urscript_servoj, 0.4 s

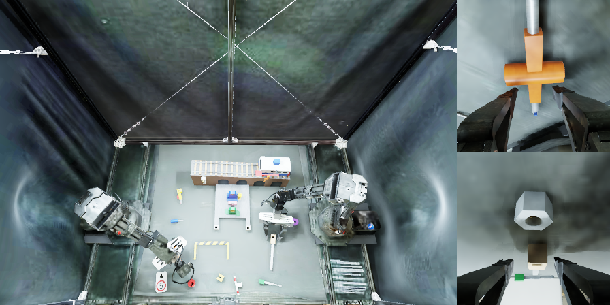R joints -19 10 49 55 54 35, -66 -193 22, -66 10 -74, -12 -99 -3, 46. L joints -33 4 40 4 59 10, -110 268 21, 19 19 -96, -70 72 0, 38. Camera -228 7 1228, 44 0 -90, 0 -100 0
servoj([-0.3256, 0.1747, 0.8542, 0.9636, 0.9427, 0.6130]) # right
rq_move(70) # right
servoj([-0.5717, 0.0748, 0.7043, 0.0663, 1.0297, 0.1730]) # left
rq_move(101) # left

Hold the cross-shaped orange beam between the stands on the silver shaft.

servoj([-0.3169, 0.1965, 0.8677, 0.9768, 0.9378, 0.6138]) # right
rq_move(72) # right
rq_move(102) # left
